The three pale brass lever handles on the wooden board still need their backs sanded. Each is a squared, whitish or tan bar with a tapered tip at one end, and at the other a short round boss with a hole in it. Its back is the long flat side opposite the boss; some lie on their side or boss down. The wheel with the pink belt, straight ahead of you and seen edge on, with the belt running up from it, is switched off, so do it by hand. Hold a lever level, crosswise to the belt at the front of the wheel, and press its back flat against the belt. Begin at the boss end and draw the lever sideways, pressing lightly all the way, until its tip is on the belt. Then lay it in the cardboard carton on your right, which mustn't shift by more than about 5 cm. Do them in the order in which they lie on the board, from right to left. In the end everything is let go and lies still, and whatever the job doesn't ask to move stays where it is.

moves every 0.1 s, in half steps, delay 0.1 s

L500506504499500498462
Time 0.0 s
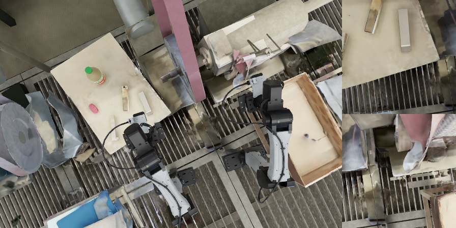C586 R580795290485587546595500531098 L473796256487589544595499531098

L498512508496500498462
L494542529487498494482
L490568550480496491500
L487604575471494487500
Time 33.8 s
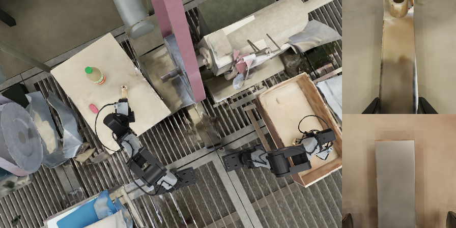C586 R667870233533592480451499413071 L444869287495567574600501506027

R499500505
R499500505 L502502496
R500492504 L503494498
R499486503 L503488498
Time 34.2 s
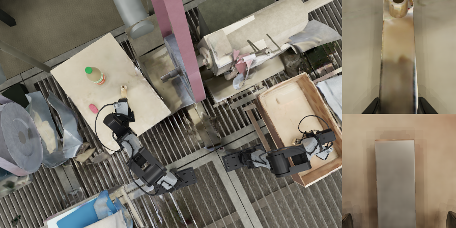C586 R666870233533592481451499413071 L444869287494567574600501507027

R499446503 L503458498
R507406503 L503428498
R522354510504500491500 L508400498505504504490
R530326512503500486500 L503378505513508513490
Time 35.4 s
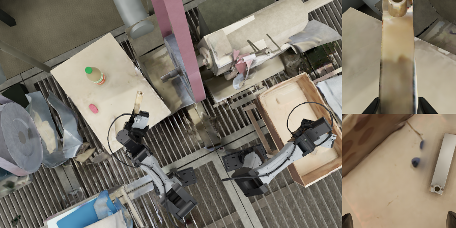C586 R646823255558580516490527404071 L466832275498547588587544479027

R369480585538452489500 L627368475556568578490
R369482573538454494500 L627374475557566580490
R374480559538460498500 L628384477557562580490
R380484548535464500500 L628392477557558580490
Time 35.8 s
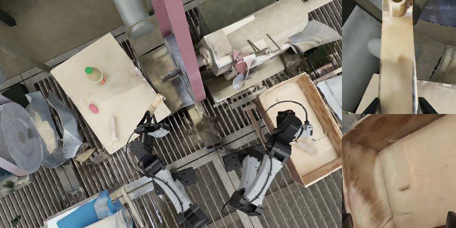C586 R623817269552567553523549416071 L484814272512523596555580474027

R386482535533468504500 L620402479558552577490
R389480529534472506500 L613412479557546576490
R394478521534474510500 L590432483550536564490
R395478516533474513500 L573446486541526553490
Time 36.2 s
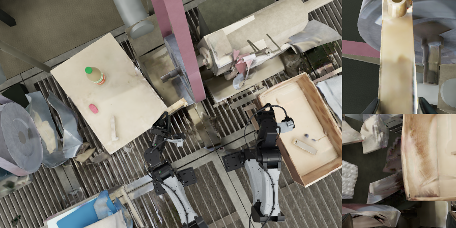C586 R601814275532556577541565436071 L502800270532503595516598491027

R391478509533474516500 L545464489529516536490
R386476505534472517500 L527474491522510524490
R380474497535468523500 L511478491515504514490
R378470491533464527500 L509482492511504510490
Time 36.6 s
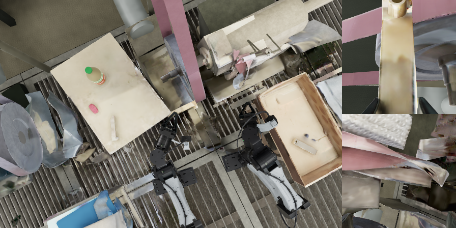C586 R578809277504541591546580462071 L507798270537499593502600501027

R373470478530460531500 L509482492507502508490
R368474469527454533500 L509482492509502507490
R368478458522448536500 L507480491508502505490
R369482452518444534500 L505482492507502503490
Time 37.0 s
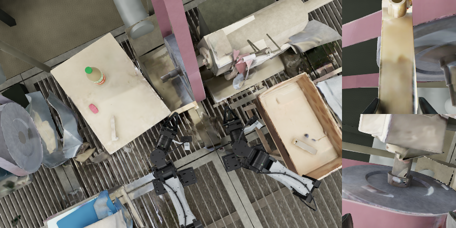C586 R557802273474522594532594487071 L507798270538498592500600502027

R373486443512440532500 L502486496
R371492435508434530500 L501490497
R388504437505438520500 L499492498
R402512442502444515500 L500492500
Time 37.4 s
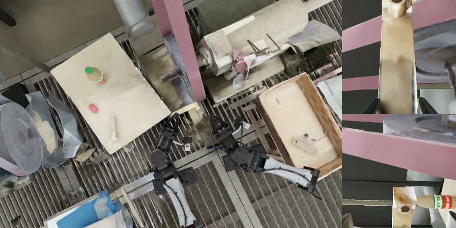C586 R539794266445500584505600503071 L508796269539497592500600503027

R431516455500458507500 L502492499
R452518466498470501500 L500494500
R469520475498480497500 L498494501
R477518481499486494500 L498494501
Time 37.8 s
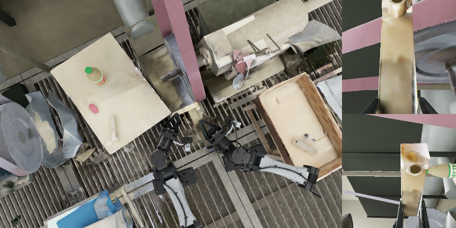C586 R531793262432495573497600504071 L508796269539497592499600504027

R482518485499490494500 L500496500
R483518487499490494500 L500496500
R484518489499492494500
R484518489499492494500
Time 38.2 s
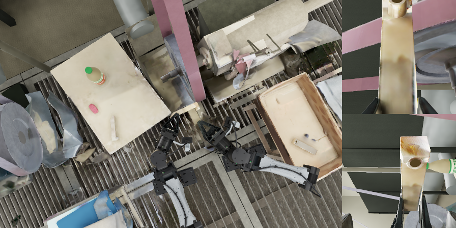C586 R530794261430495571496600504071 L508796269539497592499600504027

R488516491499494494500 L500496500
R492512495 L500496500
R496506498 L500496500
R497504499 L498496501
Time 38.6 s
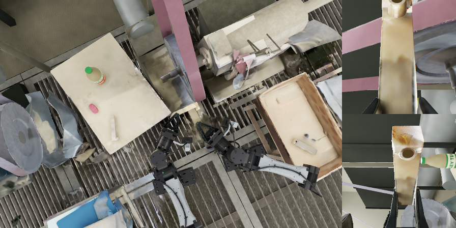C586 R528795260428496569498600503071 L508796269539497592499600504027

hold
hold
hold
hold
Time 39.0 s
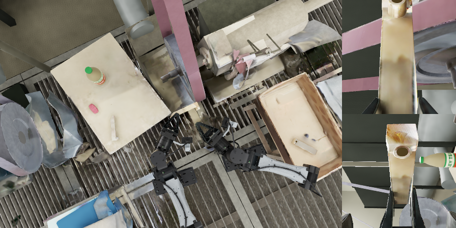C586 R528796260428497569499600503071 L508795269539496592499600504027

hold
R498500504500500500526
R493500509500500500526
R477500523500500500513
R464496533
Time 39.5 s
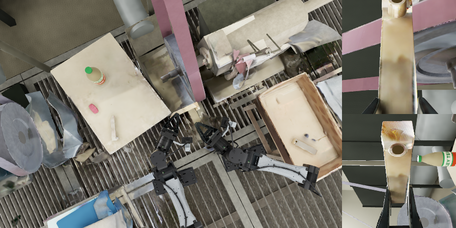C586 R526797260427498568500600503097 L508795269539496592499600504027

R457496544
R455486546
R461470540505500509500
R465458535504500511500
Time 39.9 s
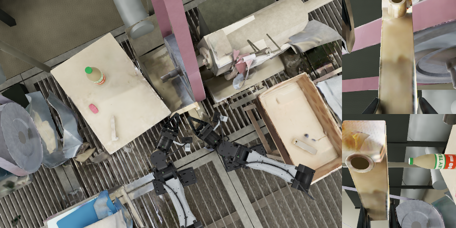C586 R518802267427502568504600501097 L508796269539496592499600504027

R475454529504502511500
R483452526504502511500
R493448520505502513500
R499450517505502513500
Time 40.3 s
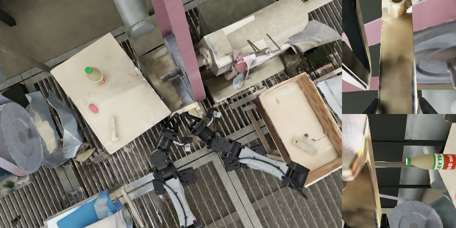C586 R513803269426504568506600501097 L508796269539497592499600504027

R501450513505502513500
R503452512505504513500
R503452512505504513500
R504452514505504513500
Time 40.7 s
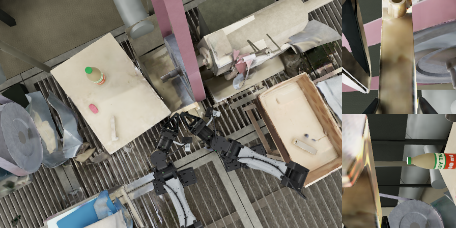C586 R513803270426502567504600501097 L508796269539497592499600504027

R504462511505504509500
R503480505
R501490502
R501494502
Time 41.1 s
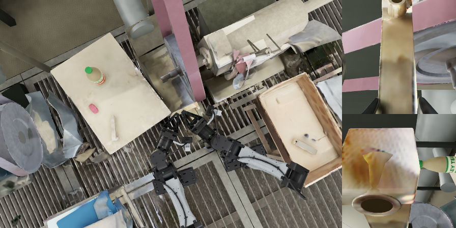C586 R513798271427498568500600503097 L508796269539497592499600504027

R503496501
hold
R503498501500500500460
R502498499500500500460
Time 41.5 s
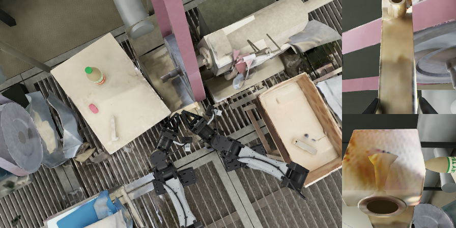C586 R513798271427498568500600503087 L508796269539497592499600504027

R500498500500500500460
R500498500500500500460
R500498500500500500460
R499504498499500498472
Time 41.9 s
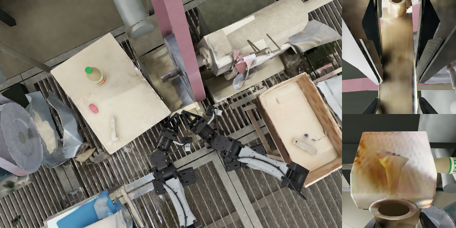C586 R513797271427497569499600504027 L508796269540497592499600504027

R500506500499500498474
R500506500499500498474
R500506500499500498474
R500506500
R500506500
R500506500
R500506500
R500506500
R500506500
R499504498
R499504498
R499504498
R499504498
R499504498
R499504498
R499504498
R499504498
R499504498
R500504500
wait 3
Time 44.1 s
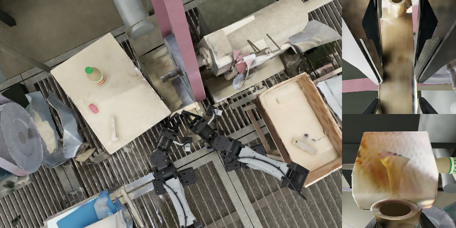C586 R513797271427497569499600504027 L508796269540497592499600504027

R500504500
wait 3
R500504500
hold
L502500499500500500534
L500500500500500500534
L500502500500500500526
R500484500503500505490 L499508503
R500484500503500505490 L499510503
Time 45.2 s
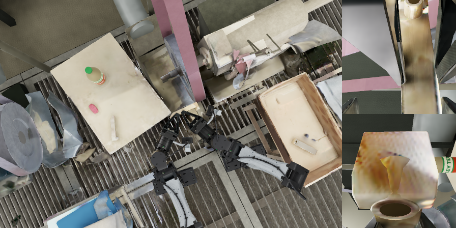C586 R513799271427500568502600502027 L508794269540495592499600506060

R500486500503500505490 L499508503
R500486500 L498510497
R502488499 L494508490
R502488499 L484512465
R502490499 L473516444
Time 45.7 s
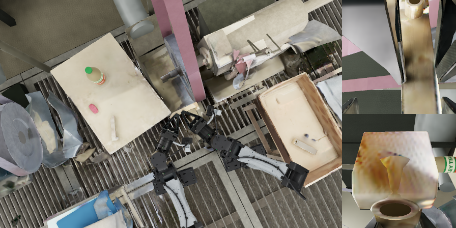C586 R513798271427499568500600502027 L507793267538495592498600507060

R504498500 L468522442490498492500
R509510504 L469532451484498484500
R523544503500506496490 L456544477468488466500
R531564493 L441558503454480446500
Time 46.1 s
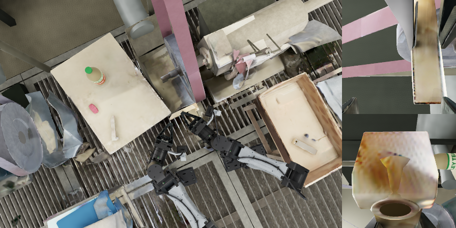C586 R513799270426498567500600502027 L501792259533495594500600505060

R544586483497502499490 L424552517449468437500
R554592477497502502490 L405552524443456432500
R550582482497500502490 L391562523437446430500
R540570490 L384566520437440433500
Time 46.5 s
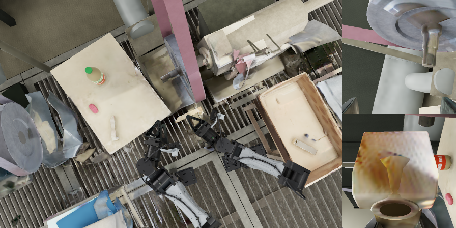C586 R520817267427502568504600501027 L490799261520515597534592479060

R520538507496500505490 L384572516434436437500
R503522521 L385578510432434440500
R491508524498496504490 L384584501429432444500
R487500522498496504490 L386586496427430448500
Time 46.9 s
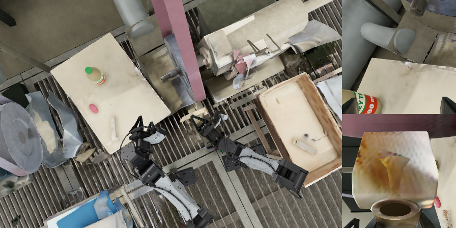C586 R524825270428503570504600500027 L471810266501551586574557465060

R487494513498494504490 L386594489423430453500
R488484507500494507490 L389592482422432458500
R489472504502496511490 L393600477419434462500
R489472504502496511490 L396604474417436466500
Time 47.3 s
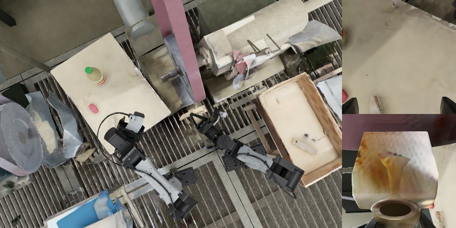C586 R524828271428506569506600498027 L456821266494580560593526475060

R491474505502498511490 L402604468417440470500
R491472505502498511490 L406602463418444476500
R493476504502498508490 L425586463430454484500
R493478504501500506490 L439574464441464491500
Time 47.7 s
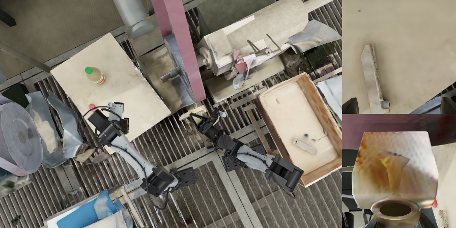C586 R523827271427505568504600498027 L441836264498598520600502496060

R495480503 L462548467459476494500
R497486502 L478534471473486498500
R498494501 L492524475482492497500
L500520477487496494500
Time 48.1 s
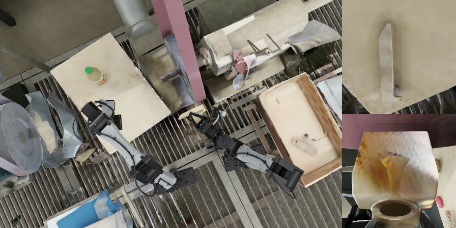C586 R523825271427503568502600498027 L433841262497600502600503508060

L504522479489496493500
L507524480488498491500
L507526480488498491500
L507526480489498490500
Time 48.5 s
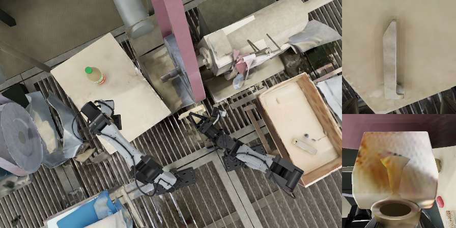C586 R522825271427503568502600498027 L433841262497600501600503509060

L504522484491498493500
L504514488495500496500
L507510491
L508508493
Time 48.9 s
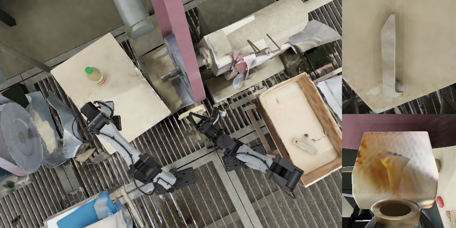C586 R522825271427503568502600498027 L433843261499600499600502510060

L508508493
L506506494
L502502496
hold
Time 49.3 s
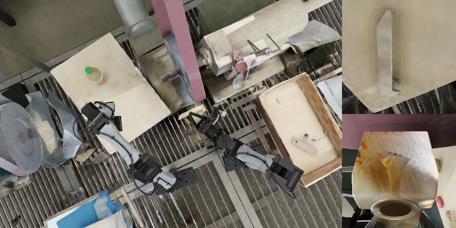C586 R522825271427503568502600498027 L434844260500600497600500510060

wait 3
R495500503
R488500507500498500490
R486502511
R483506510
R484508512499496498490
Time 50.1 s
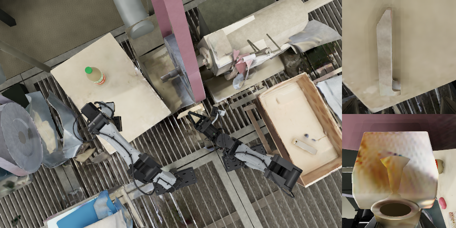C586 R521824273427502568501600499027 L434844260500600497600500510060

R486508511
R490508511
R492508510
R493508509
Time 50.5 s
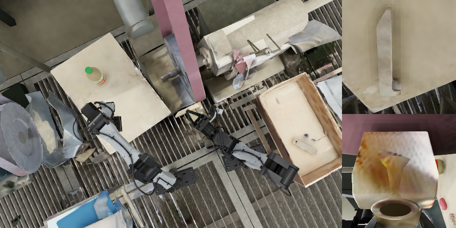C586 R519824274427502568501600499027 L434844260500600497600500509060

R494506506
R496506505
R497506502
R497506502
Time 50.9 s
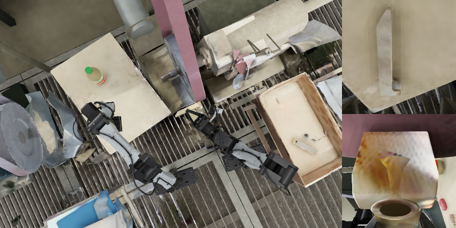C586 R519824274427502568501600499027 L434844260500600497600500509060

R497506502
R498506501
R498506501
R497506499
R497506499
R499506498
R499506498
R499506498
R502506499
R502506499
R511508503
R519508508
R529510513
R539510519499504498490
R550512526498510497490
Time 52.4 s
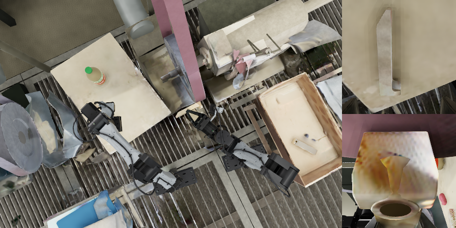C586 R520824274423502563501600498027 L434844260500600497600500509060

R559514532498518497490
R564518537498520497490
R561528529497516495490
R562532533496514493490
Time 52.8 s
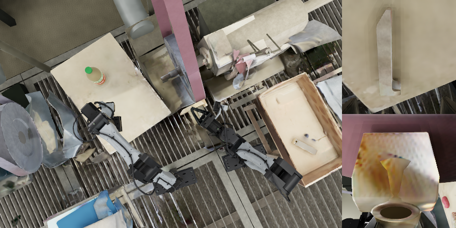C586 R526821277424500566499600499027 L434844260500600497600500509060

R562536530495514491490
R561538531493512492490
R564538534493516492490
R562538533493516492490
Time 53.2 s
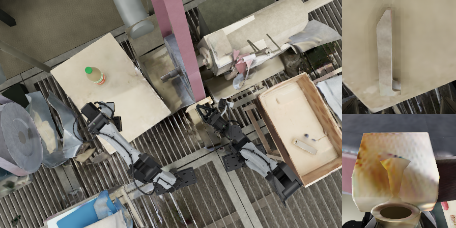C586 R531821280423500564499600499027 L434844260500600497600500509060

R565538535492518491490
R565540538492518491490
R565538535493520492490
R564538534493520492490
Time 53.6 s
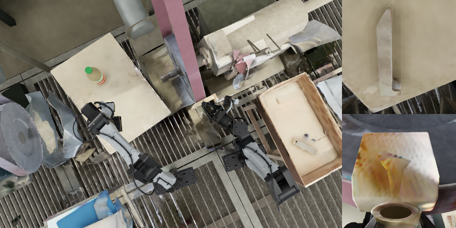C586 R537822283423501564500600498027 L434844260500600497600500509060

R563540532493522492490
R557538529493522492490
R552538525493522492490
R548538525493522492490
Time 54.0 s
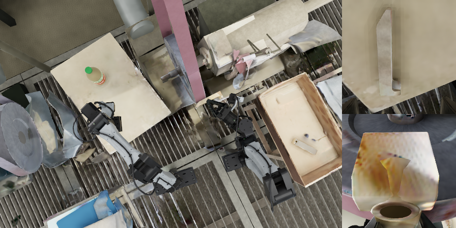C586 R542822285424502565500600497027 L434844260500600497600500509060

R547538523493522492490
R547538523491522493490
R541538522491522493490
R538536521492522495490
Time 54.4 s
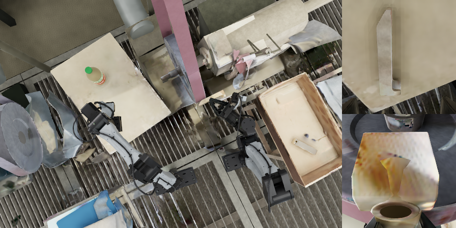C586 R545823286425502566500600497027 L434844260500600497600500509060

R538536521494522494490
R538536521492522495490
R535536519491520493490
R532536518491520493490
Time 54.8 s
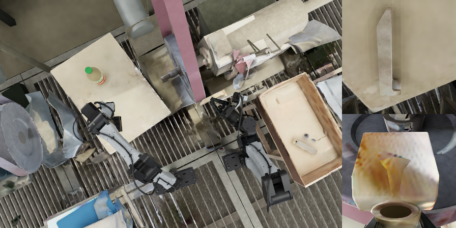C586 R546823287425502566500600497027 L434844260500600497600500509060

R530536519494520494490
R500500500500500500490
hold
hold
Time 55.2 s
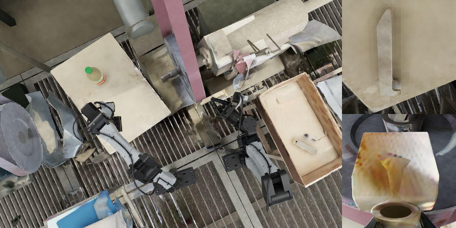C586 R546823287425502566500600497027 L434844260500600497600500509060

hold
hold
hold
hold
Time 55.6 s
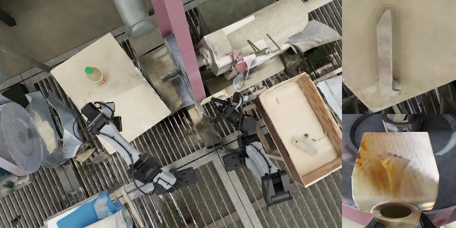C586 R546823287425503566500600496027 L434844260500600497600500509060

hold
R504498495 L498508504500500500524
R507498489 L497514507500500500524
R515496470 L490540515499502498512
R521498453 L483568526
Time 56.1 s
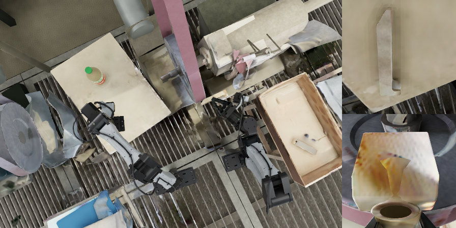C586 R547823287426503568500600496027 L434844260500600498600501509083

R524506451498500501490 L482602532496504498500
R524516458493500500490 L487632529493506492500
R530524473480506498490 L500634516489506490500
R539524484474512499490 L507622508489506490500
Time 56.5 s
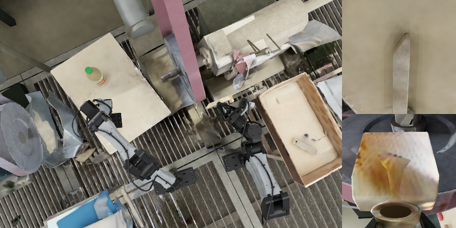C586 R554822281431506572501600492027 L428857265497600500600503509084

R555508491470520501490 L511596503490506492500
R566484498470526504490 L512580500493504492500
R583470499466534506490 L513564499493504492500
R590464498463536508490 L513554499493504492500
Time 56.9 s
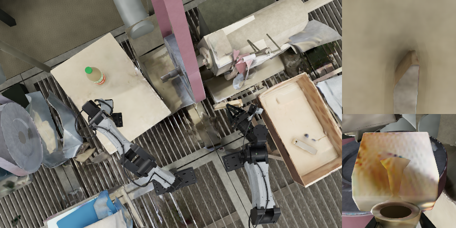C586 R565827280445525580499595470027 L428864265498600500600502509084

R601468498453542512490 L514546501493504492500
R608472498448546515490 L514544501494504494500
R616480503446548518490 L514544501494504494500
R618484506447548520490 L516542500493504492500
